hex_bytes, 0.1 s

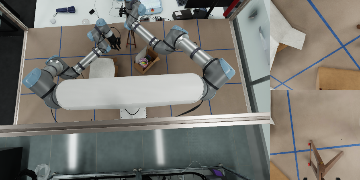R -52 1360 950, -2 99 -16, 9 16 98, 50. L -168 1395 726, 40 86 -31, 61 1 80, 22. Camera 1645, -1 98 22, 100 1 0

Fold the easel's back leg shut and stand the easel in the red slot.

7F880C8898008008006E4800800800800800800BFE
